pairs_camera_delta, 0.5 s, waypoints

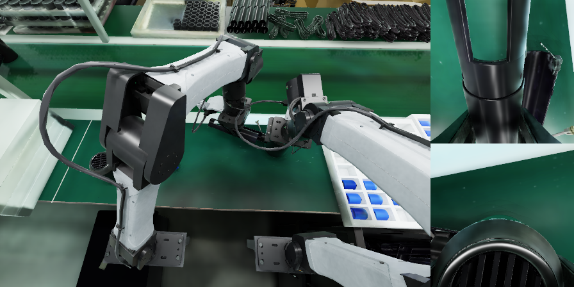R 206 -24 538, 10 7 99, 98 18 -11, 73. L 66 -45 550, 13 56 82, 40 -79 47, 34. Camera 549, -1 -46 -89

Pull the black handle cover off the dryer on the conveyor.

R: position x=-2 y=+27 z=+13 rotation rx=-5.2 ry=-0.5 rz=+0.2 grip=-42 | L: position x=-9 y=-4 z=-11 rotation rx=+1.5 ry=+0.3 rz=-0.8 grip=-34
